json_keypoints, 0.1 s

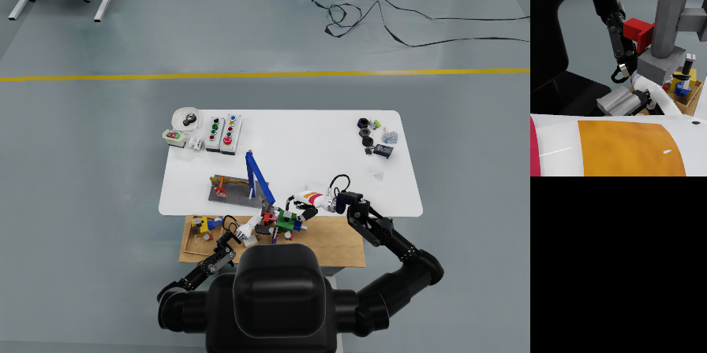R 322 -75 238, -49 77 -41, 85 53 -1, 32, tips -71 110 181, -80 171 201, -69 120 144, -87 119 134, -108 124 126. L 316 -49 156, -27 -94 18, 96 -28 -1, 63, tips -1 128 174, 1 211 182, 17 144 132, 32 153 122, 53 161 116. Camera -15 8 1237, 44 1 -90, 1 -100 -1
{"right": {"points": [380.7, -167.3, 287.3, 300.1, -88.8, 238.2, 343.9, -61.2, 237.8], "thumb": [-70.7, 110.3, 181.2], "index": [-80.1, 170.8, 200.5], "middle": [-69.1, 119.8, 144.5], "ring": [-87.0, 119.3, 134.0], "little": [-107.9, 124.2, 126.5]}, "left": {"points": [348.7, 64.1, 134.9, 355.7, -60.9, 155.9, 275.8, -37.6, 156.5], "thumb": [-1.1, 128.2, 174.0], "index": [1.2, 211.2, 181.7], "middle": [16.6, 143.6, 131.7], "ring": [32.3, 152.7, 122.3], "little": [53.2, 161.3, 116.1]}}

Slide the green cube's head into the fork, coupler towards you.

{"right": {"points": [393.8, -187.3, 304.1, 311.7, -109.8, 254.4, 360.2, -79.6, 254.1], "thumb": [-70.6, 110.7, 181.1], "index": [-80.1, 170.1, 200.5]}, "left": {"points": [348.7, 64.1, 134.9, 348.6, -58.8, 156.0, 283.0, -39.7, 156.4], "thumb": [-1.1, 127.8, 174.1], "index": [1.2, 211.4, 181.7]}}
